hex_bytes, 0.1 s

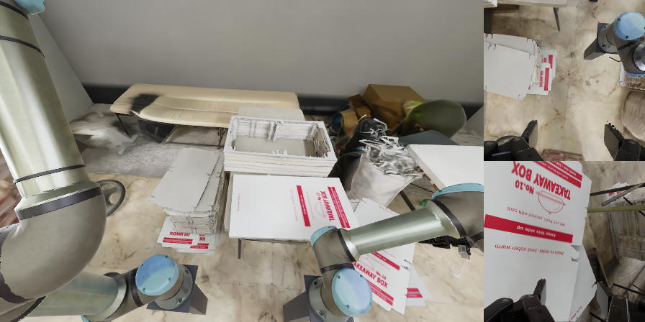R 936 946 368, -53 78 33, -69 -63 37, 60. L -518 283 390, 0 100 0, 0 0 -100, 75. Camera 912, 1 72 69, 100 -2 0

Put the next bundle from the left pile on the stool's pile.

7F892A7D782D81C7DF52080080080080080080024C
